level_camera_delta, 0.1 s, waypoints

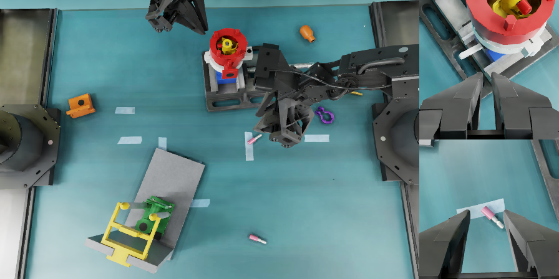R 92 567 171, -52 85 -8, 21 21 95, 29. L -26 538 371, 55 76 -34, -49 -3 -87, 7. Camera 673, -2 97 23, 100 2 0

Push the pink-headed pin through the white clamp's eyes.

R494506493512468482501 L500500500500499500499
